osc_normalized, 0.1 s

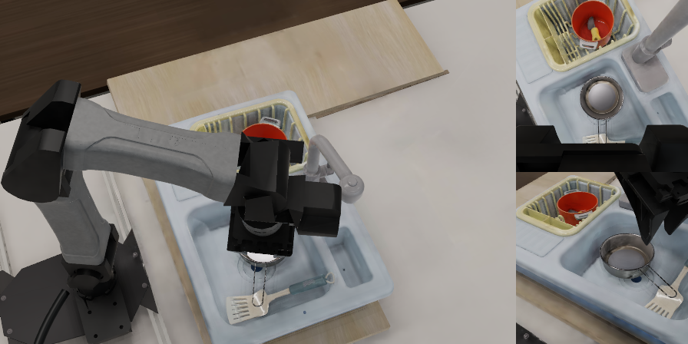R 246 -95 141, 14 34 -93, 90 -44 -2, 38. Camera 100 -484 1041, 18 49 -85, 94 -35 0

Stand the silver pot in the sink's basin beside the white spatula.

[0.000, 0.000, 0.000, 0.000, 0.000, 0.000, -0.03]
